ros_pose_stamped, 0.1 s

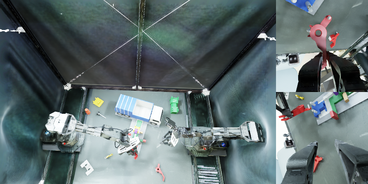R -23 -174 166, -12 73 -67, 71 -41 -57, 31. L -107 -9 142, -26 -47 -84, 45 -83 32, 7. Camera -218 11 1257, 44 -2 -90, 3 -100 3
right_pose: {position: {x: -0.0232, y: -0.1741, z: 0.1662}, orientation: {x: -0.833, y: -0.379, z: -0.105, w: 0.390}}
right_gripper: {position: 0.0310}
left_pose: {position: {x: -0.1070, y: -0.0089, z: 0.1420}, orientation: {x: 0.940, y: 0.196, z: -0.184, w: 0.211}}
left_gripper: {position: 0.0067}

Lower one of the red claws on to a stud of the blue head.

right_pose: {position: {x: -0.0110, y: -0.1845, z: 0.1616}, orientation: {x: -0.827, y: -0.443, z: -0.106, w: 0.329}}
right_gripper: {position: 0.0314}
left_pose: {position: {x: -0.1058, y: -0.0108, z: 0.1258}, orientation: {x: 0.968, y: 0.166, z: -0.127, w: 0.139}}
left_gripper: {position: 0.0000}
